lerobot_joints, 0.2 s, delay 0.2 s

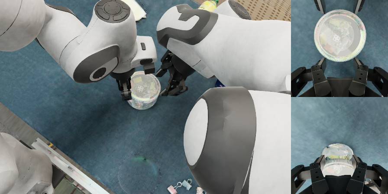R joints 8 28 22 -120 25 134 9, 430 87 69, -36 33 -87, -70 -71 1, 56. L joints -16 -7 3 -164 -1 157 -14, 347 165 91, 0 -1 -100, -69 -73 1, 56. Camera 55 -116 902, 34 24 -91, 58 -82 0
{"right_j1.pos": 8.4, "right_j2.pos": 28.2, "right_j3.pos": 21.7, "right_j4.pos": -119.7, "right_j5.pos": 24.8, "right_j6.pos": 133.5, "right_j7.pos": 8.9, "right_grip.pos": 66, "left_j1.pos": -16.1, "left_j2.pos": -6.6, "left_j3.pos": 2.8, "left_j4.pos": -164.0, "left_j5.pos": -1.1, "left_j6.pos": 157.2, "left_j7.pos": -13.9, "left_grip.pos": 66}

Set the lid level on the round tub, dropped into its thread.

{"right_j1.pos": 7.9, "right_j2.pos": 27.7, "right_j3.pos": 23.0, "right_j4.pos": -119.7, "right_j5.pos": 26.4, "right_j6.pos": 133.0, "right_j7.pos": 8.4, "right_grip.pos": 66, "left_j1.pos": -15.7, "left_j2.pos": -3.9, "left_j3.pos": 2.7, "left_j4.pos": -162.4, "left_j5.pos": 0.5, "left_j6.pos": 158.4, "left_j7.pos": -14.1, "left_grip.pos": 66}
